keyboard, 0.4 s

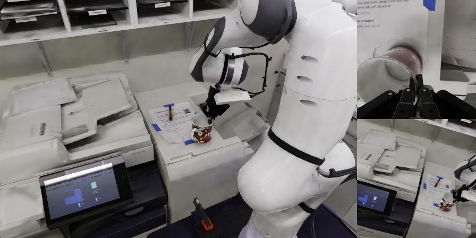R 135 643 787, -13 99 -5, 93 14 34, 7. Camera 710, 0 63 78, 100 0 0

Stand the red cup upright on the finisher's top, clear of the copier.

> f4 x7
